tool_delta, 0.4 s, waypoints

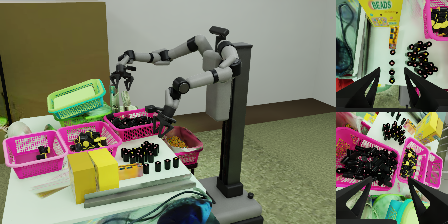R -260 533 1858, 11 81 -58, -67 -37 -64, 83. L -44 614 1400, -43 88 -20, -42 0 91, 56. Camera 807, 0 34 94, 100 0 0

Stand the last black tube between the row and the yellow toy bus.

R500500500500500500501 L500499498501499500501
